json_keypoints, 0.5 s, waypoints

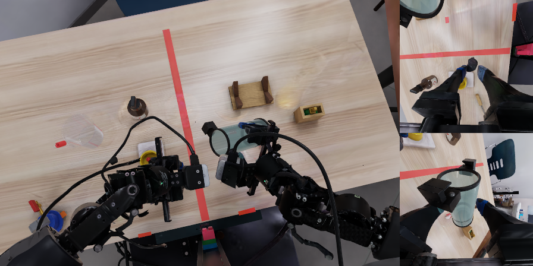R 252 -94 145, 71 27 -65, 70 -30 64, 60. L 208 40 101, 11 -42 -90, -98 8 -16, 23. Camera 148 15 779, 21 -5 -98, -21 -98 1
{"right": {"points": [166.4, -126.0, 223.0, 223.5, -82.0, 119.2, 279.6, -106.1, 170.5]}, "left": {"points": [194.2, 91.2, 209.3, 186.7, 42.1, 98.0, 228.9, 38.7, 104.9]}}

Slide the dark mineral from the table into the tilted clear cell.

{"right": {"points": [166.4, -126.0, 223.0, 237.7, -88.2, 132.1, 265.4, -100.1, 157.5]}, "left": {"points": [222.3, 83.2, 250.4, 228.8, -10.3, 174.7, 247.1, -13.0, 182.3]}}
